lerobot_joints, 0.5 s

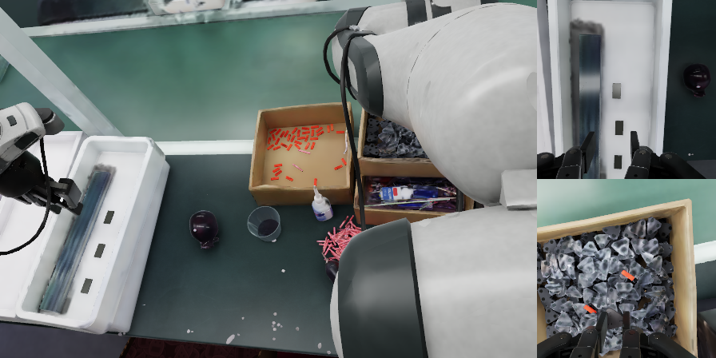R joints 13 28 -7 -101 3 129 17, 655 -235 147, 1 -2 -100, -23 -97 1, 20. L joints 37 -14 -28 -144 -8 131 18, 436 376 219, 0 0 -100, -5 -100 0, 40. Camera 153 -195 866, 45 28 -85, 13 -96 -25
{"right_j1.pos": 12.6, "right_j2.pos": 27.9, "right_j3.pos": -7.0, "right_j4.pos": -101.3, "right_j5.pos": 3.4, "right_j6.pos": 129.1, "right_j7.pos": 16.7, "right_grip.pos": 23, "left_j1.pos": 36.7, "left_j2.pos": -14.0, "left_j3.pos": -27.6, "left_j4.pos": -143.8, "left_j5.pos": -8.4, "left_j6.pos": 130.7, "left_j7.pos": 17.6, "left_grip.pos": 45}

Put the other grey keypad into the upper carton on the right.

{"right_j1.pos": 11.3, "right_j2.pos": 28.5, "right_j3.pos": -6.3, "right_j4.pos": -103.4, "right_j5.pos": 4.3, "right_j6.pos": 131.6, "right_j7.pos": 12.4, "right_grip.pos": 0, "left_j1.pos": 36.7, "left_j2.pos": -14.1, "left_j3.pos": -27.6, "left_j4.pos": -143.8, "left_j5.pos": -8.4, "left_j6.pos": 130.7, "left_j7.pos": 17.6, "left_grip.pos": 45}
